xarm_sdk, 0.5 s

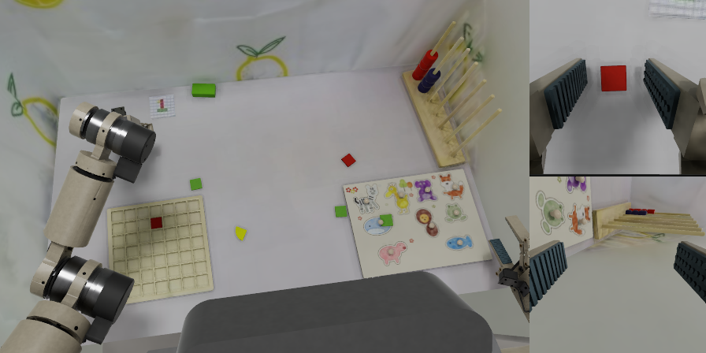R 224 -450 129, 94 0 -35, 35 3 94, 76. L 560 283 41, 34 2 -94, 7 -100 0, 45. Camera 133 30 904, 32 -4 -95, -13 -99 0
right.set_servo_cartesian([223.5, -450.1, 129.3, 110.7, 1.4, 90.5])
right.set_gripper_position(850)
left.set_servo_cartesian([559.6, 282.9, 40.9, 179.9, -20.0, 4.0])
left.set_gripper_position(501)

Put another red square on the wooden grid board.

left.set_servo_cartesian([559.4, 284.5, 19.5, 179.9, -20.0, 5.4])
left.set_gripper_position(508)
